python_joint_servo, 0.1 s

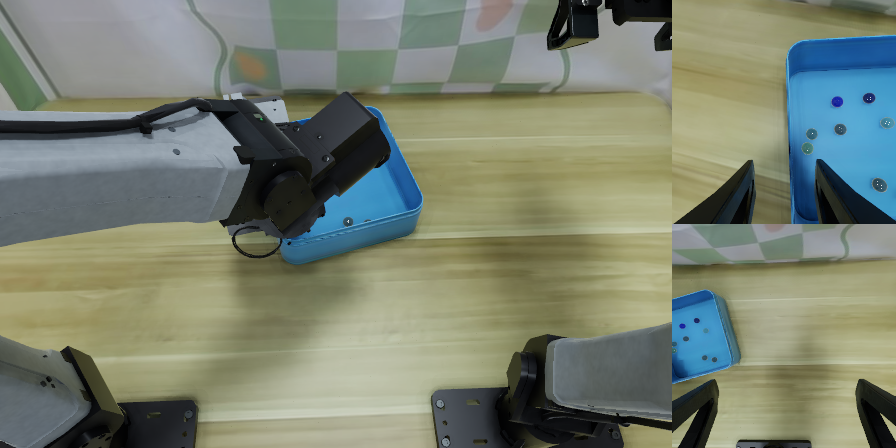R joints -13 77 97 -85 -7 -10, 272 -270 293, 44 1 -90, -1 -100 -2, 98. L joints -54 85 52 -42 -37 -62, 254 55 94, 61 19 -77, 25 -97 -4, 43. Camera -77 -3 557, 52 -5 -85, -4 -100 3
right.servo_j([-0.219, 1.348, 1.698, -1.480, -0.114, -0.181])
right.gripper.move(0.098)
left.servo_j([-0.938, 1.482, 0.906, -0.725, -0.646, -1.082])
left.gripper.move(0.043)

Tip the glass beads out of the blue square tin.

left.servo_j([-0.950, 1.506, 0.887, -0.676, -0.683, -1.109])
left.gripper.move(0.042)
